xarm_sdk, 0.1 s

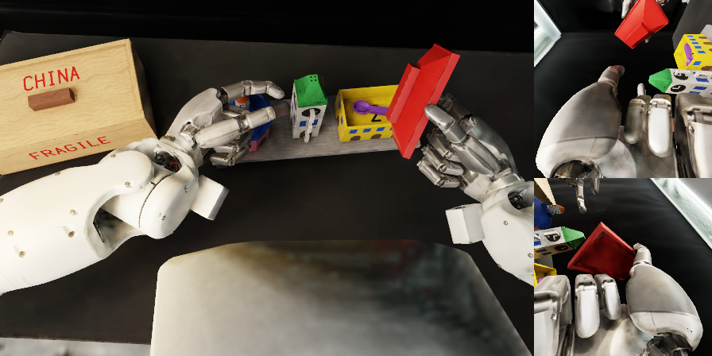R 447 -150 251, 34 91 24, -67 5 75, 84, tips -67 -42 201, -68 -143 201, -28 -75 100, -8 -78 93, 10 -86 82. L 445 36 250, 22 -98 3, 72 14 -69, 43, tips -51 70 197, -49 123 198, -26 77 97, -6 79 93, 13 86 84. Camera 175 37 783, 30 2 -96, 6 -100 0
right.set_servo_cartesian([446.8, -150.1, 251.2, 71.8, 38.3, 148.1])
right.set_gripper_position(748)
right.move_thumb(-66.7, -42.1, 201.3)
right.move_index(-68.0, -143.2, 201.2)
right.move_middle(-28.3, -74.8, 99.6)
right.move_ring(-8.3, -77.8, 93.4)
right.move_little(9.9, -85.7, 81.7)
left.set_servo_cartesian([445.0, 36.2, 250.0, -87.1, 46.7, -165.3])
left.set_gripper_position(365)
left.move_thumb(-50.7, 69.8, 197.0)
left.move_index(-48.6, 123.0, 197.6)
left.move_middle(-26.0, 77.3, 97.3)
left.move_ring(-5.5, 79.4, 93.1)
left.move_little(13.2, 86.3, 83.9)

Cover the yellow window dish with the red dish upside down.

right.set_servo_cartesian([438.2, -130.7, 266.8, 63.9, 33.9, 142.0])
right.set_gripper_position(368)
left.set_servo_cartesian([439.4, -22.6, 265.0, -77.6, 41.1, -157.1])
left.set_gripper_position(394)
left.move_thumb(-50.7, 69.9, 197.0)
left.move_index(-48.6, 122.8, 197.6)
